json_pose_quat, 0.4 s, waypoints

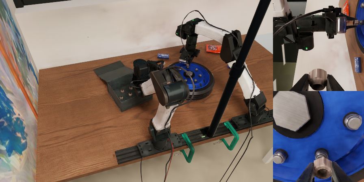R 426 -92 110, -6 -1 -100, 73 69 -5, 20. L 320 131 231, 52 -86 -2, -3 0 -100, 20. Camera -487 511 912, 68 -21 -70, -29 -96 0
{"right": {"position": [0.426, -0.092, 0.110], "rotation": [0.026, -0.396, -0.918, 0.017], "gripper": 0.020}, "left": {"position": [0.320, 0.131, 0.231], "rotation": [0.181, -0.199, 0.685, -0.677], "gripper": 0.020}}

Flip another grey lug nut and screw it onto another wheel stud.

{"right": {"position": [0.427, -0.092, 0.128], "rotation": [0.010, -0.389, -0.921, 0.006], "gripper": 0.013}, "left": {"position": [0.319, 0.130, 0.231], "rotation": [0.180, -0.198, 0.685, -0.677], "gripper": 0.013}}
